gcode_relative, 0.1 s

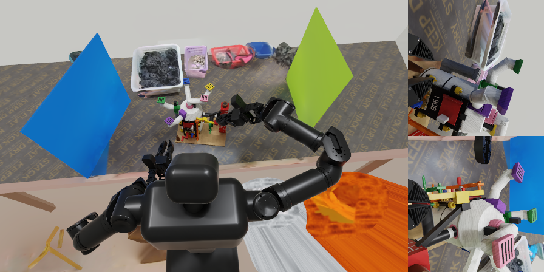R 462 -115 211, 20 77 -61, 97 -26 -1, 0. L 390 151 119, 97 -19 -15, -13 -94 32, 23. Camera -167 -34 1178, 49 0 -87, -3 -100 -1

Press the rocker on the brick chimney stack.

T2 G91 G1 X0.0 Y0.0 Z0.0 A0.0 B0.0 C0.0 S23.4
